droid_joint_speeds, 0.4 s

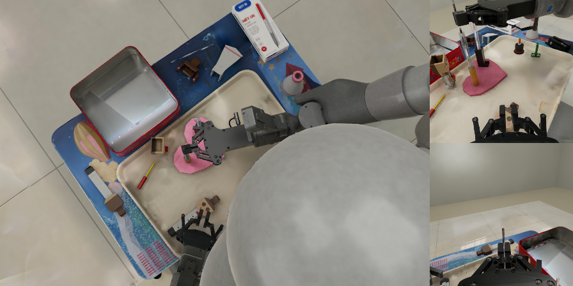R joints 16 32 -86 -64 33 -54 10, 269 26 165, 38 93 1, 93 -38 -1, 1. L joints 8 43 80 -74 -13 -43 21, 141 79 73, 59 -73 -34, -78 -63 0, 9. Camera 107 74 1241, 13 -9 -99, -59 -81 0

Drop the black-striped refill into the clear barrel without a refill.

[-0.05, -0.02, 0.09, 0.03, -0.01, 0.01, 0.07, 1.00, 0.00, 0.00, 0.00, 0.00, 0.00, 0.00, 0.00, 0.88]
